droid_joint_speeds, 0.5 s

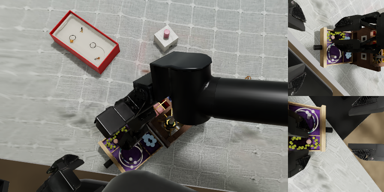R joints -71 -12 109 -88 -18 16 50, 256 125 37, -37 33 -87, 66 75 0, 27. L joints 99 106 19 -137 49 -4 42, 152 167 57, 46 -41 -79, -67 -74 0, 73. Camera 154 39 867, 26 4 -97, 14 -99 0

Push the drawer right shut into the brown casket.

[-0.01, -0.01, 0.00, -0.02, 0.00, 0.00, 0.00, 0.52, 0.00, 0.00, 0.00, 0.00, 0.00, 0.00, 0.00, 0.30]
